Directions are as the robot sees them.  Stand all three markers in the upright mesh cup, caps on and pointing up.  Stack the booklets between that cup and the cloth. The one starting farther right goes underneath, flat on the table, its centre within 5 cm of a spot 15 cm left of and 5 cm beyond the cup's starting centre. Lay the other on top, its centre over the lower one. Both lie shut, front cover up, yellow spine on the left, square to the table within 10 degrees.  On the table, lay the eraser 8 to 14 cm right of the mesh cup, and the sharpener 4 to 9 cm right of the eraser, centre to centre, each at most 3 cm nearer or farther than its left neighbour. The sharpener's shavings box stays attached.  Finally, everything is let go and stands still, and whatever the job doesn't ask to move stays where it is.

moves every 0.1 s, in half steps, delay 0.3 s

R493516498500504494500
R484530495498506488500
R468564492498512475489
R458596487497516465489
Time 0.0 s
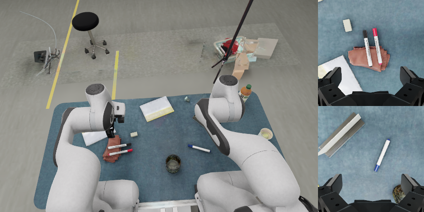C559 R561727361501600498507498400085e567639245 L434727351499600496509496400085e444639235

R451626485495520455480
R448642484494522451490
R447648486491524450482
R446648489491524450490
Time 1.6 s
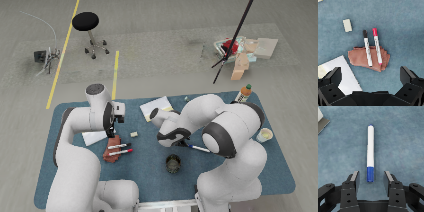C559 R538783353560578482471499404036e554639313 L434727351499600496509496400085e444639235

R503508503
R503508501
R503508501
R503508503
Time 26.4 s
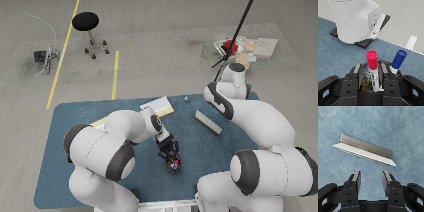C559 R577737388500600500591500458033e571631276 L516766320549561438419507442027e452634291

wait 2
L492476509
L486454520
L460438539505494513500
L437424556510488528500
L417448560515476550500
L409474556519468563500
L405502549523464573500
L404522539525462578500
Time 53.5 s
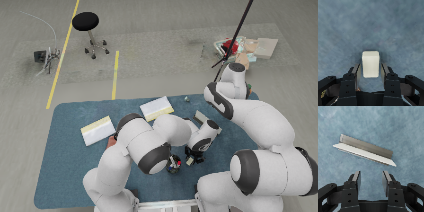C559 R577737388500600500591500458033e571631276 L540794327475593471577500436043e481650304

L496492501
L496492501
L496492499
L496492499
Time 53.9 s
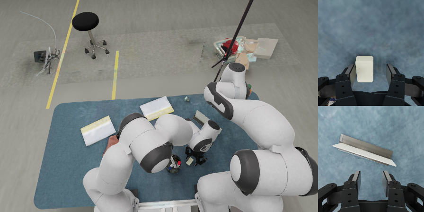C559 R577737388500600500591500458033e571631276 L542794327476593471577500436045e483651305

L496492499
L496492499
L494494500
L494494500
L493496498
L492498496
L492500496
L493500498
hold
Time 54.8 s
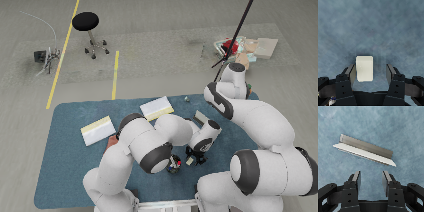C559 R577737388500600500591500458033e571631276 L542794327476593471577500436045e482651305

hold
hold
hold
hold
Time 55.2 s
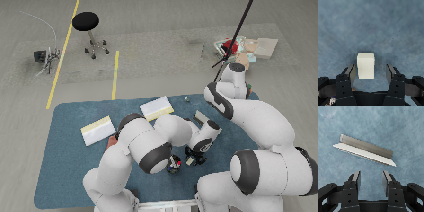C559 R577737388500600500591500458033e571631276 L541794326476593471577500436045e481650304

hold
L501476502
L501452502
L469420521502496499500
L438398540503492501500
L392406567506486500500
L358424586508482497500
L338444595508480497500
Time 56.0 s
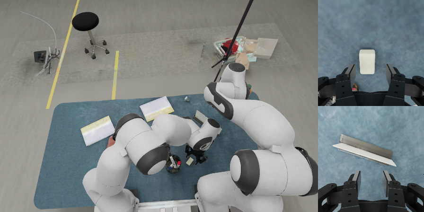C559 R577737388500600500591500458033e571631276 L540786329477593472578500437045e477646302

L331458594508480497500
L334464584509480497500
L338464577511480496500
R492508513497494499500 L334464565512482498500
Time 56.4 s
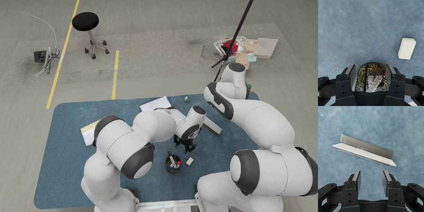C559 R577737388500600500591500458033e571631276 L518776343481594473584502446045e465639297

R482516527494486500500 L329460556515482499500
R464532555489472499505 L323458546515482499500
R447546581485460499505 L321456538515482499500
R433560606480452498507 L317456529515484499500
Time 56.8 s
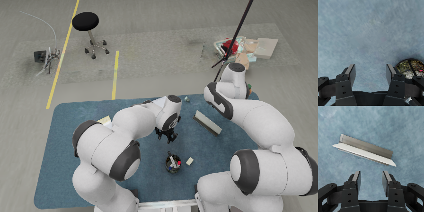C559 R577738388500600500592500460033e571631279 L494771354486596474590501457045e454635291

R424570619478448497500 L317456520516484499500
R422574624476446498500 L317456514516482499500
R422574624474444498500 L317458508516482499500
R423570621472444499500 L317456501515482499500
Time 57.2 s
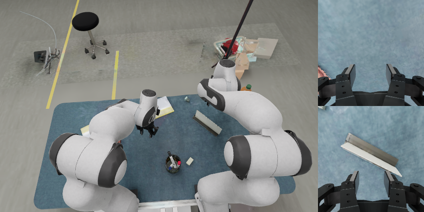C559 R571743397502600495597496478039e568632291 L470766359490597477594502466045e445632284

R424564619472444499500 L318458499515482501500
R424560619475444500506 L318458499515482501500
R424558619475444500506 L318458499513482502500
R425556621476444498508 L317458501513482500500
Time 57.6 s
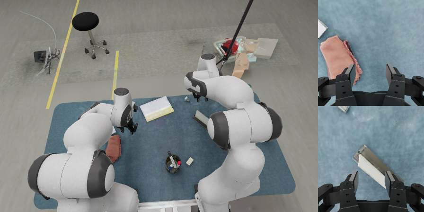C559 R559757415509598485599493511040e560641317 L439759361495598483598502479045e437631272

R428556622476444498500 L315458502513482500500
R434552618477448495500 L312456507511482502500
R443550612481450494500 L308456508510482503500
R456548595485458493500 L309456510510482503500
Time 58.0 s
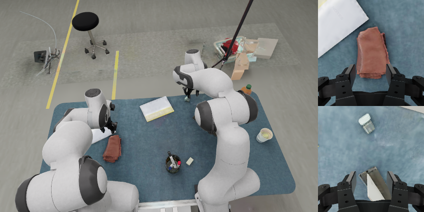C559 R547767430513596477592497540048e554656337 L412754359499599490600500491045e434631265

R468546581487464494500 L309460510508482504500
R483538556489474493500 L324468511503484503500
R496530537494482494500 L341478516501486504500
R503518522496488495500 L373488518499488503500
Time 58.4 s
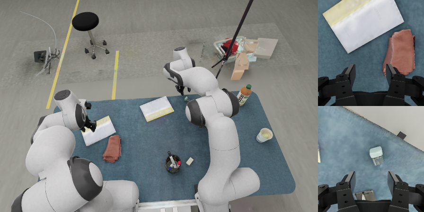C559 R538777443520594473581500559048e549674350 L386746358501600498600499501045e432632263

R508508512499492496500 L395494519496490501500
R507492508499496496500 L420500519494494502500
R507482508 L434502516494496502500
R506478511 L452502514494498500500
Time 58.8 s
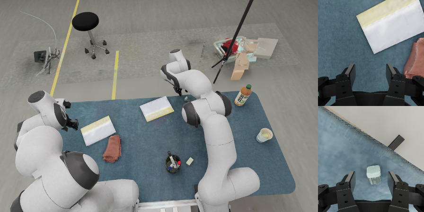C559 R537785446523593471577501564048e547684354 L367742358501600502600499509045e430632266

R505478509 L466504512494498500500
R505478509 L474504509494498500500
R507480508 L477504508494500500500
R504482507 L479504507494500500500
